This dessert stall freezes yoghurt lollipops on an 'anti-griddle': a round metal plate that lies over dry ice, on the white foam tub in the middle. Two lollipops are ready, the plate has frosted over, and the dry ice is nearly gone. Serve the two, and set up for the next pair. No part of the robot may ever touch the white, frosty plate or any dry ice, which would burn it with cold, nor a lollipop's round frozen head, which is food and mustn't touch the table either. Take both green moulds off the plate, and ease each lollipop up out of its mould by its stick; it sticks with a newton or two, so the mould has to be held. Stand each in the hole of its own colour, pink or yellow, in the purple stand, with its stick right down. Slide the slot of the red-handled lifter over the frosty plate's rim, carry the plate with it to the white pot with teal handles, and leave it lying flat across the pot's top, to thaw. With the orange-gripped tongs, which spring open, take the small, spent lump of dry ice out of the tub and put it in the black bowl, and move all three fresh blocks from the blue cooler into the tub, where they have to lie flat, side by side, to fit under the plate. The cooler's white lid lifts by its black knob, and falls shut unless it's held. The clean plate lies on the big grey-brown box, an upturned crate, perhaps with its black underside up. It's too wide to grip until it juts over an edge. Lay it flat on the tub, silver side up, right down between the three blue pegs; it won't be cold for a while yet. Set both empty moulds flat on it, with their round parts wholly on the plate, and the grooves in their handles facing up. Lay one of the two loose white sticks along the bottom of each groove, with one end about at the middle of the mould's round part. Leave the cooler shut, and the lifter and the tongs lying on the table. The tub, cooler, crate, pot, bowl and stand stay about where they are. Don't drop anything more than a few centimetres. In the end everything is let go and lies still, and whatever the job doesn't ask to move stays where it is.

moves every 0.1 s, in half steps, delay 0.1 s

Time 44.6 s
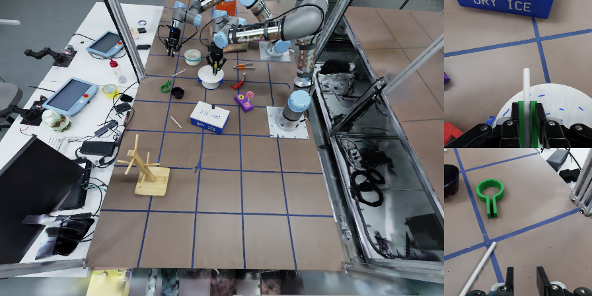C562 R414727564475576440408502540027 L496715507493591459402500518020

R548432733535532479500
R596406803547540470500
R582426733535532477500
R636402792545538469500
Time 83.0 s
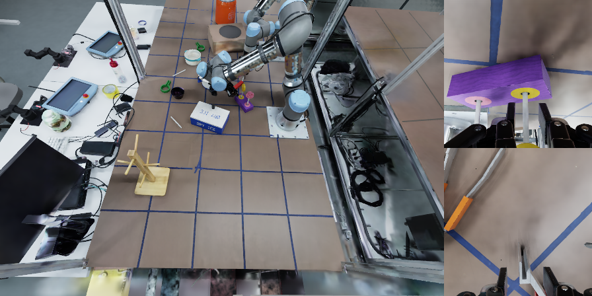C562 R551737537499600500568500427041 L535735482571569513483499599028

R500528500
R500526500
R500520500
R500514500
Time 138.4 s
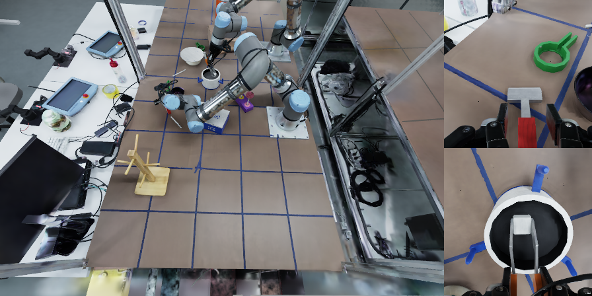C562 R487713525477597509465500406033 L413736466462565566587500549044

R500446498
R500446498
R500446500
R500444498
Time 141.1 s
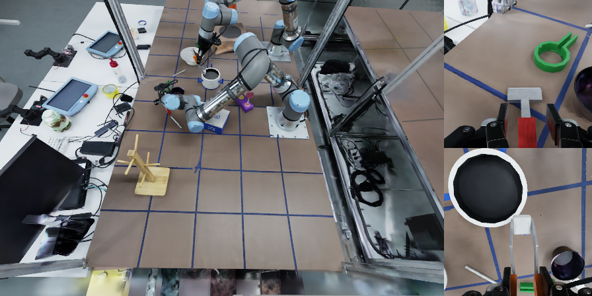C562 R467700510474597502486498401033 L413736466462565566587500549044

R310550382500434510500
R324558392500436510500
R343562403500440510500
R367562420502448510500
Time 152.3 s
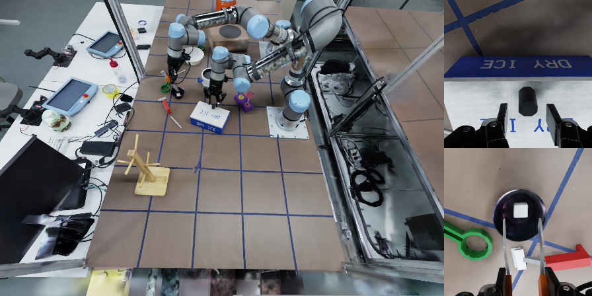C562 R427716484473596490535500406043 L495726447490597476593500464044

L502534502
L500524500
L500516500
L500510500500500498460
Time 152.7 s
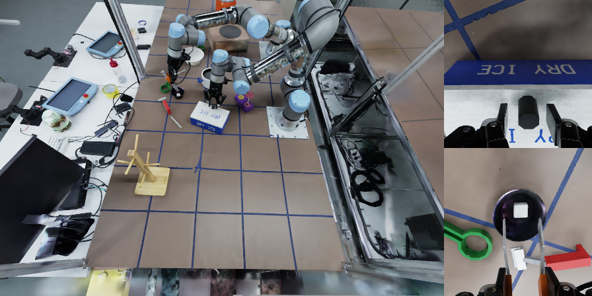C562 R427716484473596490535500406043 L495730447490597476593500464044

L502506500500500498460
L502504500500500498460
hold
L500500500500500500466
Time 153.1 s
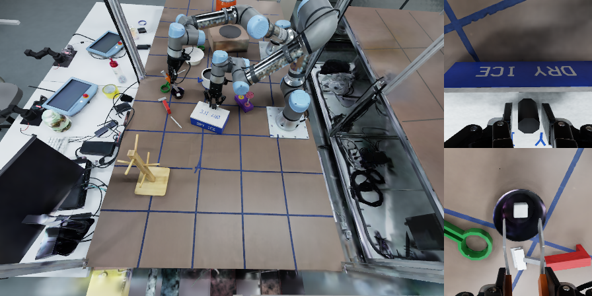C562 R427716484473596490535500406043 L495731447491597476593500464028

L500500500500500500479
L500492500506500498479
L498486498512500496479
L498476496522500491490
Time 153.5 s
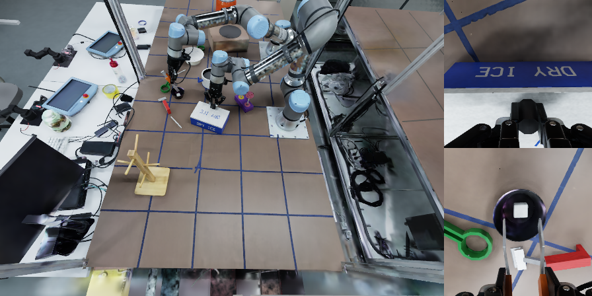C562 R427716484473596490535500406043 L495731447491597477593500464021

L498466494532500489490
L496458492538500487490
L496454490542498487490
L494452488544498485490
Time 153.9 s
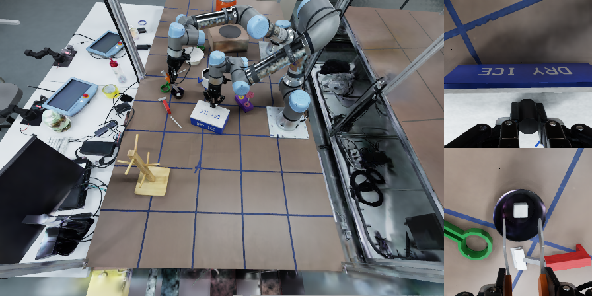C562 R427716484473596490535500406043 L495728446496599488593499464021

L494452486544498485490
L493452482544500485490
L491452480544500485490
L491454478544500485490
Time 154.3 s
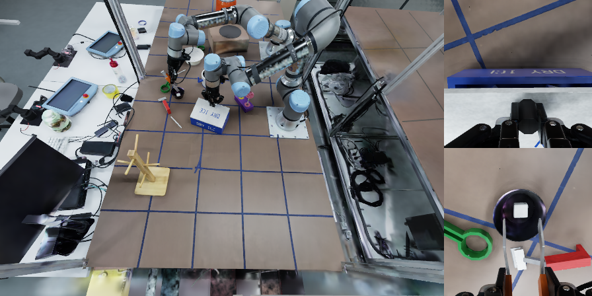C562 R427716484473596490535500406043 L494722445503600506593499464021

L491456478546500485490
L489456476546500485490
L489458474546500485490
L489460472546500485490
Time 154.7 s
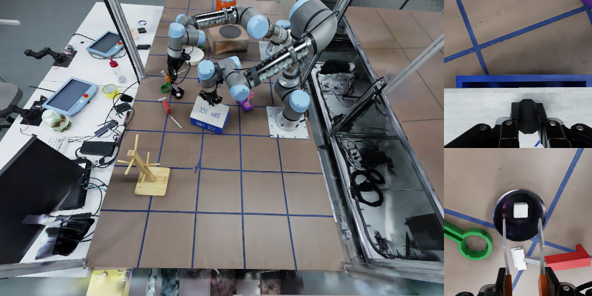C562 R427716484473596490535500406043 L493717442510597524593499464021

L487462470546500485490
L487464468546498485490
L487464466546498485490
L487468466544498485490
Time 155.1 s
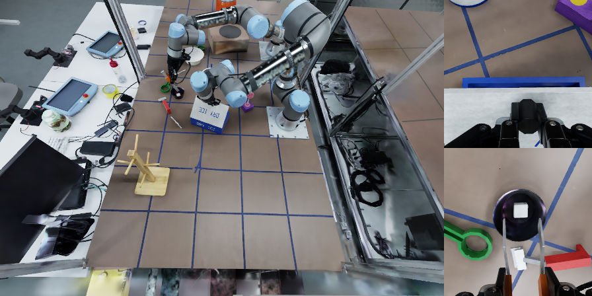C562 R427716484473596490535500406043 L492713439516589542593500464021

L487470466542500485490
L489476472534500487490
L489480472532500489490
L489482474528500489490
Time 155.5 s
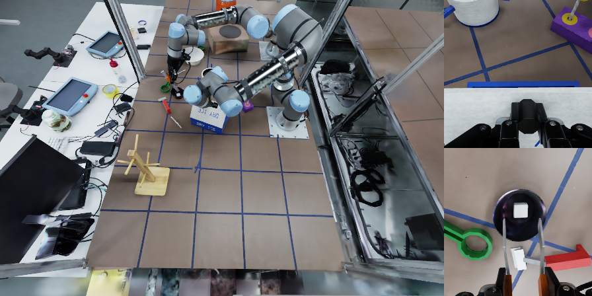C562 R427716484473596490535500406043 L491710435522580556593500464021

L489484474528500491490
L491486480522500493490
L491488480520500493490
L491490482520500493490
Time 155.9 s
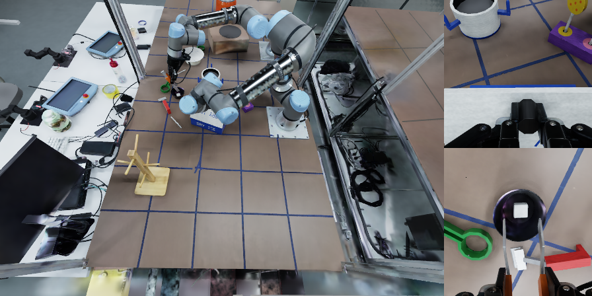C562 R427716484473596490535500406043 L490708432525572565593500464021

L491490482518500493490
L491490482518498493490
L493492484516498495490
L494492486516498495490
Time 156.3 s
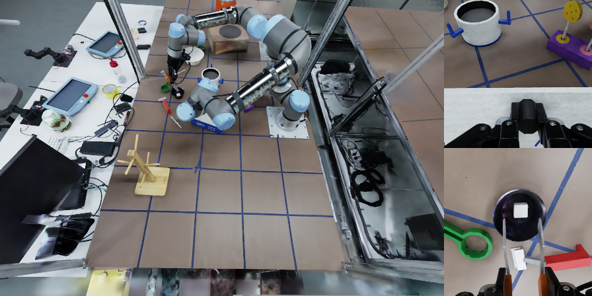C562 R427716484473596490535500406043 L489707430527566570593500464021

L494494486514500496490
L494494488514500496490
L494494488512500496490
L494494490512500496490
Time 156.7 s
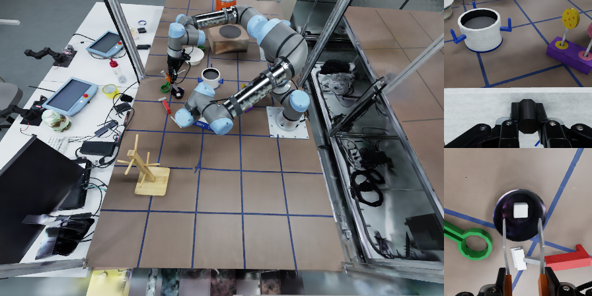C562 R427716484473596490535500406043 L488706429529561574593500464021

L496496490510500498490
L496496490510500498490
L496496492508500498490
L496496492508500498490
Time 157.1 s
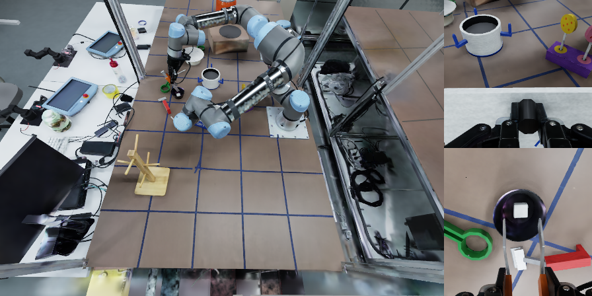C562 R427716484473596490535500406043 L488706427530557577593500464021

L498496494506500498490
L498496494506498498490
L498496492506498498490
L496496492508498498490
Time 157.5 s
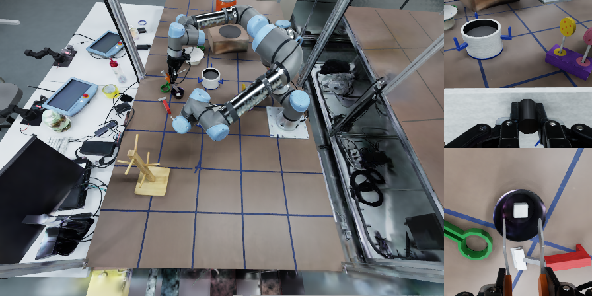C562 R427716484473596490535500406043 L487706427530555578593500464021

L496496492508500498490
L496496492508500498490
L496496492508500498490
L496498494
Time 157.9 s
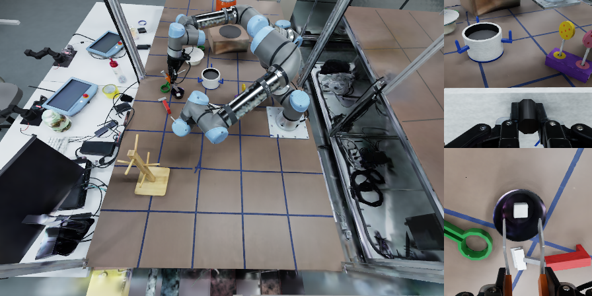C562 R427716484473596490535500406043 L487705426531552580593500464021

L498498496
L498498496
hold
hold
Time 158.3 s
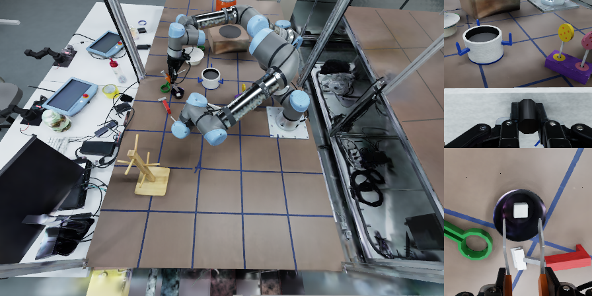C562 R427716484473596490535500406043 L487705425531550581593500464021

hold
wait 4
R512494486500500502500
R542480447500500508500
R591458397499500516500
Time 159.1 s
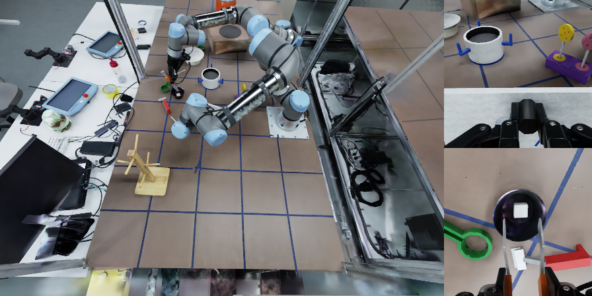C562 R427715484473596490535500406043 L487705425531550581593500464021

R651434343497498524500
R636442364497498522500
R677430344493498526500
R709422339489498528500
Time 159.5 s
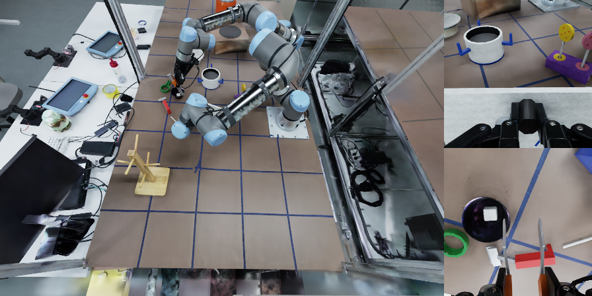C562 R440710470466593489535502406043 L486705425531550581593500464021

R674438372491498522500
R694432374489498524500
R687438394487498522500
R661446415489498520500
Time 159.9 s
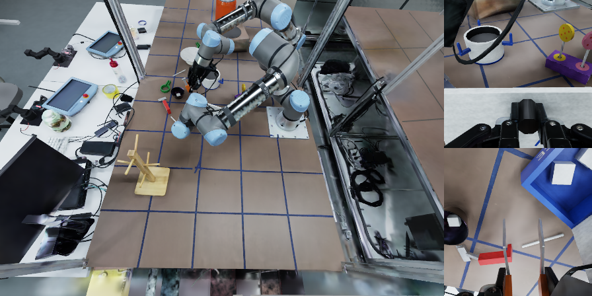C562 R462701453457589485536502407043 L486705425531550581593500464021

R620460440490498514500
R577476463494498508500
R543488481
R522494489
